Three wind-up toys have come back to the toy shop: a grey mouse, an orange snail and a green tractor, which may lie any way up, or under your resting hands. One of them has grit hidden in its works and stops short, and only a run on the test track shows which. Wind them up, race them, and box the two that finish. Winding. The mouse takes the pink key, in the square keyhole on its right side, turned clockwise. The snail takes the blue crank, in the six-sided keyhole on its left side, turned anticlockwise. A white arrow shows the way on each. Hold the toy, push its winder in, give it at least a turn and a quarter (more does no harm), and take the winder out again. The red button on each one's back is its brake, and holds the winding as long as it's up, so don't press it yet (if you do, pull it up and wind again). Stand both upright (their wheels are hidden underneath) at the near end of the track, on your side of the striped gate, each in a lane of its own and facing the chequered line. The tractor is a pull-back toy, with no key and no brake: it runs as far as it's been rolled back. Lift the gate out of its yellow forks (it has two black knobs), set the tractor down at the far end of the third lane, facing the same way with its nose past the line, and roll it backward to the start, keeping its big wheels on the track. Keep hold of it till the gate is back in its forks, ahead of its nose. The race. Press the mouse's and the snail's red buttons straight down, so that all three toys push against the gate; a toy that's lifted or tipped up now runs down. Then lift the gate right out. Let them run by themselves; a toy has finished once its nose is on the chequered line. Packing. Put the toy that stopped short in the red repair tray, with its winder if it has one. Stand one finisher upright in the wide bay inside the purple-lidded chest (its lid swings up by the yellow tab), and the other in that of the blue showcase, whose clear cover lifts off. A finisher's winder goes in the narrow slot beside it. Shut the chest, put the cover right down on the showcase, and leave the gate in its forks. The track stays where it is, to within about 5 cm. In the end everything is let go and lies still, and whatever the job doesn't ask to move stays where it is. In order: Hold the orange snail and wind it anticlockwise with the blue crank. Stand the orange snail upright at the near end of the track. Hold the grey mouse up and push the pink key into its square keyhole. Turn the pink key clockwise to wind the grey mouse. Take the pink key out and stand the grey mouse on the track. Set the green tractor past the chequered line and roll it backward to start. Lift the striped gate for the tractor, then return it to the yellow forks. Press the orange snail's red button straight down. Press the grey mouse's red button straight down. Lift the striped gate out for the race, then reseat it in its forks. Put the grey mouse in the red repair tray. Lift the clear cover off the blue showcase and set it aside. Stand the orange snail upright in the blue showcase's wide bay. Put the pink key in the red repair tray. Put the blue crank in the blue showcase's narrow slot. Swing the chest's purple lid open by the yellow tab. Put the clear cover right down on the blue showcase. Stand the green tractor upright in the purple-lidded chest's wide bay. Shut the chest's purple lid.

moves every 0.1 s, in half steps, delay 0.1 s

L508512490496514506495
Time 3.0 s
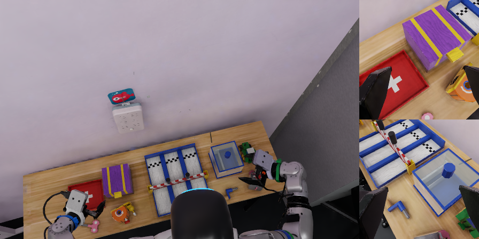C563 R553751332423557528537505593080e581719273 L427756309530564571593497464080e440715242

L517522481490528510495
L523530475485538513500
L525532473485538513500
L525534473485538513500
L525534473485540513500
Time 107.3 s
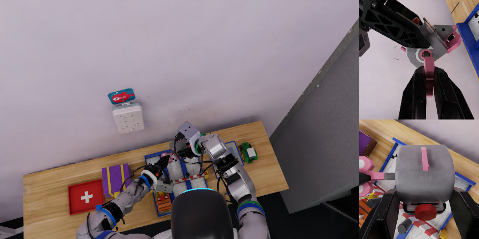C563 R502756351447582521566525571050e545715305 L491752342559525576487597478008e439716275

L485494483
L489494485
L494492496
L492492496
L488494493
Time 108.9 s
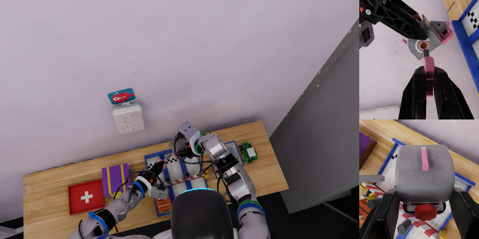C563 R502756351447582521566525571050e546714305 L486750336558527577488596476008e435712269

hold
R498490492504486494490 L489500483495494486493
R499482482508470490490 L482498465487490473494
R499476478515460487490 L478492453484486463493
R495478476515456485490 L482482453484486459493
R491480476517456485490 L480480455486484457494
R495482478517456485490 L480480457486484457494
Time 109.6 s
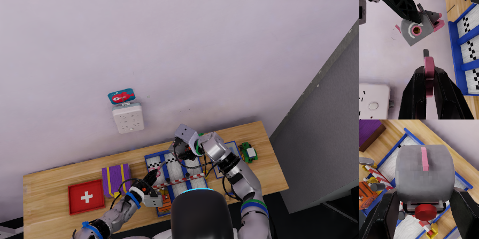C563 R501751347449585514549515586050e549712306 L480750328555523580510593466008e433710263

R499488478515458487490 L480482457486482457494
R499490480515458487490 L480486457486480457493
R497492480517458487490 L480490459488478459494
R497494482517458487490 L478492459488478459494
R499496484517458487490 L476494461488478461493
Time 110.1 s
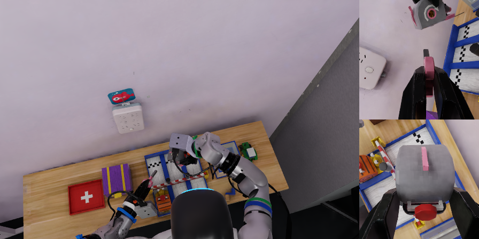C563 R501749341454589507516501599050e552707308 L474747318546516588546580462008e432706255

R499498484517458487490 L476496463488476461494
R501498486517460487490 L474500465488474463494
R501498486517460487490 L474500465486474463494
R501498486519460487490 L474502467486472463493
R501498486519460487490 L474502467488472463494
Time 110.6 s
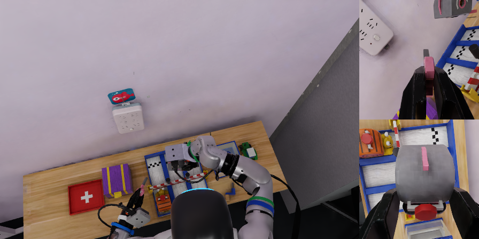C563 R500749336462593502483490598050e554704309 L467746311531513594572561468008e432704250

R501498486517460487490 L475504469488470463494
R501498488517460489490 L475506469488470463494
R500498490517460489490 L475506471488468465493
R500496490519460489490 L477506471488468465494
R498496490519460489490 L477506473486466467494
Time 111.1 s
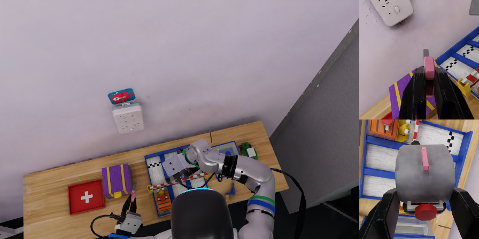C563 R500749330471596501450484585050e554701309 L460746307510514599590540486008e433704246

R501496488519460489490 L479506473488466467493
R499498488517462489490 L479506475487464469494
R500498490517462489490 L477506477487464469494
R498498490517462489490 L477510479487464471494
R498496490519460489490 L477514481487462471494
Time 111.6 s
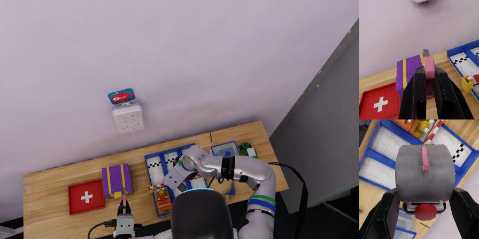C563 R500750326479598503427482566050e554699310 L454746304488520597597522507008e434704243

R498496490519460489490 L479526483489460473494
R498496490519460489490 L477538483489460473494
R498500490517462489490 L477556483487462477494
R496502490517462489490 L475570483487462479493
R494506490514464491490 L479582483489464481494
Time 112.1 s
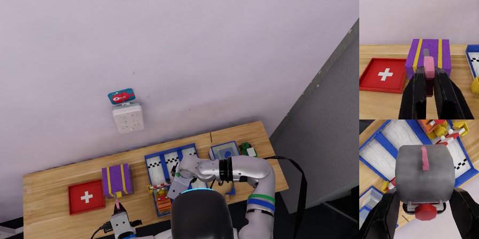C563 R501750321488599510407485533050e552696311 L447754302461531587592504539008e439711241

R494508492514466493490 L479586483489466483494
R496508494512474495490 L485576483488474489493
R494510496512476495490 L489576485490480492494
R492512496512476495490 L491582486492484494494
R494516498512476495490 L491588486492486494494
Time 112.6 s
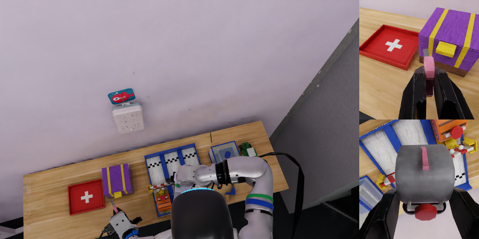C563 R501752318492599514401490511050e550695311 L443769301447539575582499558008e446721241

R496510502508484498490 L495560486494492496493
R494520498510480496490 L499530488
R492530494512470495490 L506510492
R494550492514466493490 L510506492
R496560494514470493490 L512506493
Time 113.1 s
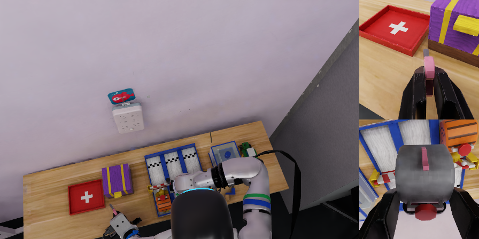C563 R501757315494598520401496490050e548697311 L441778300443542570577499563008e452726243

R498548498510482494490 L512506495
R498542506506492498490 L512504495
R498538508 L508504496
R496540506 L506502498
R496532506
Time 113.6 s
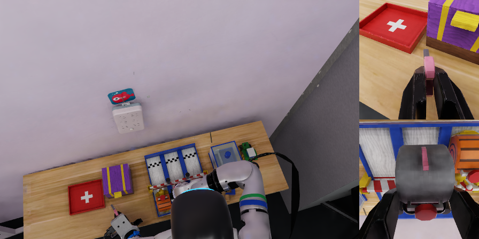C563 R501767313495597523403500477050e545701310 L442779299444543571578498562008e452726243

R496526508
R498522508502502502490
R498520506
R496520504
R496520504502500502490
